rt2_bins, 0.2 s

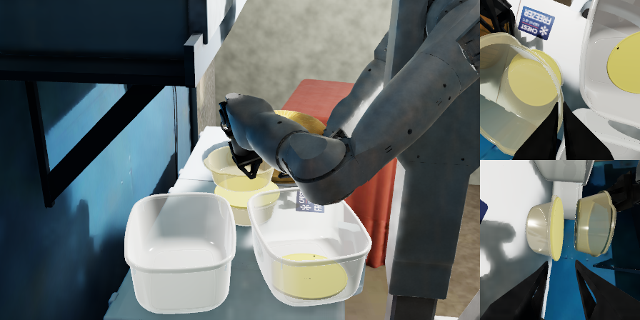R 410 -171 102, 70 69 -16, 11 11 99, 45. L 473 52 190, -16 -26 -95, -43 89 -18, 7. Camera 266 1472 916, 15 -89 -43, -99 -16 0

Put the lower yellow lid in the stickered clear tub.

0 128 128 128 128 128 128 124 134 144 140 129 128 131 255
